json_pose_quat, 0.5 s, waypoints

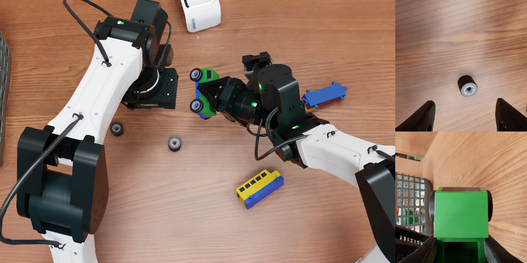R 387 14 118, 51 74 -44, -4 -49 -87, 31. L 363 107 118, -3 -19 -98, -11 -97 19, 45. Camera 24 60 916, 33 -3 -94, -4 -100 2
{"right": {"position": [0.387, 0.014, 0.118], "rotation": [0.480, -0.836, 0.151, -0.217], "gripper": 0.031}, "left": {"position": [0.363, 0.107, 0.118], "rotation": [0.097, 0.994, -0.057, -0.011], "gripper": 0.045}}

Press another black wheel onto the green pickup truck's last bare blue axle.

{"right": {"position": [0.426, 0.030, 0.098], "rotation": [0.328, -0.899, 0.151, -0.248], "gripper": 0.000}, "left": {"position": [0.355, 0.181, 0.084], "rotation": [0.034, 0.999, -0.039, 0.003]}}
